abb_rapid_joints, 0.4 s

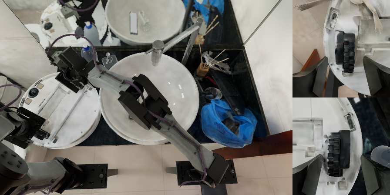R joints 51 158 131 -19 -8 -8, 400 290 94, 33 62 -71, 88 -47 -1, 71. L joints 47 88 31 -12 -6 -13, 166 421 103, 18 34 -93, 88 -47 0, 68. Camera 20 0 811, 37 -3 -93, -3 -100 2
T_ROB_R: MoveAbsJ [50.7,157.9,131.0,-18.8,-7.9,-7.6], vmax, fine, tool0;
T_ROB_R: g_MoveTo 70.6;
T_ROB_L: MoveAbsJ [47.3,87.6,31.4,-12.1,-5.6,-13.4], vmax, fine, tool0;
T_ROB_L: g_MoveTo 67.7;

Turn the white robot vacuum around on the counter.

T_ROB_R: MoveAbsJ [51.0,159.4,131.9,-18.7,-7.4,-7.2], vmax, fine, tool0;
T_ROB_R: g_MoveTo 12.2;
T_ROB_L: MoveAbsJ [47.7,90.3,31.3,-10.5,-4.8,-12.7], vmax, fine, tool0;
T_ROB_L: g_MoveTo 10.5;
